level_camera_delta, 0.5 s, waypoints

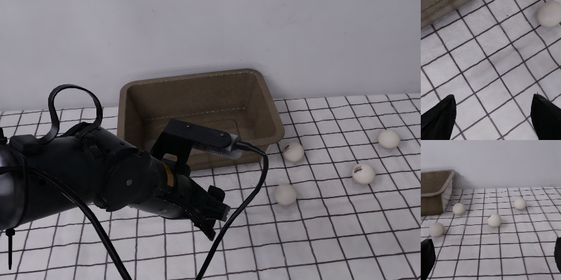R 293 373 167, -11 24 96, 99 5 10, 100. L -38 430 280, 29 88 38, 89 -10 -44, 64. Camera 544, -3 73 69, 100 4 0

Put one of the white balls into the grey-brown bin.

L629537555490508503499
